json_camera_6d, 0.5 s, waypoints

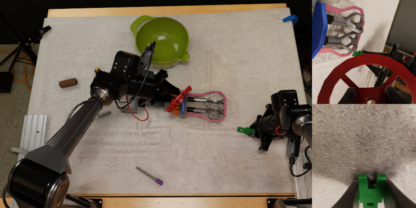R 311 87 968, -27 26 93, -27 90 -33, 21. L 50 -27 876, 87 18 45, 47 -58 -67, 26. Camera 968, -7 -37 -93
{"right": {"position": [0.311, 0.087, 0.968], "rotation": [0.924, 0.343, 0.171, -0.273, 0.903, -0.332], "gripper": 0.021}, "left": {"position": [0.050, -0.027, 0.876], "rotation": [-0.139, -0.794, 0.592, 0.465, -0.580, -0.668], "gripper": 0.026}}

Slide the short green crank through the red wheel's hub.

{"right": {"position": [0.312, 0.088, 0.969], "rotation": [0.924, 0.342, 0.172, -0.271, 0.902, -0.337], "gripper": 0.000}, "left": {"position": [0.036, -0.040, 0.886], "rotation": [0.021, -0.970, 0.244, 0.545, -0.193, -0.816], "gripper": 0.000}}
